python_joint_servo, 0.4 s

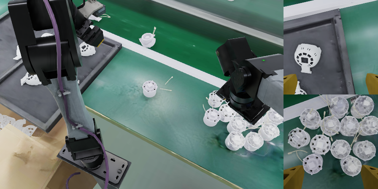R joints 38 85 66 -58 24 60, 278 -97 148, 42 -19 -89, -42 -91 0, 66. L joints 38 103 85 -59 17 52, 331 427 141, 35 -10 -93, -27 -96 0, 79. Camera -133 8 698, 49 24 -84, 43 -90 0
right.servo_j([0.668, 1.485, 1.155, -1.007, 0.423, 1.043])
right.gripper.move(0.066)
left.servo_j([0.666, 1.790, 1.487, -1.037, 0.304, 0.908])
left.gripper.move(0.079)

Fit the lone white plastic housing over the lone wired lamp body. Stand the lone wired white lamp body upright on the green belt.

right.servo_j([0.766, 1.659, 1.190, -0.987, 0.512, 1.319])
right.gripper.move(0.065)
left.servo_j([0.718, 1.963, 1.593, -0.995, 0.351, 1.056])
left.gripper.move(0.078)
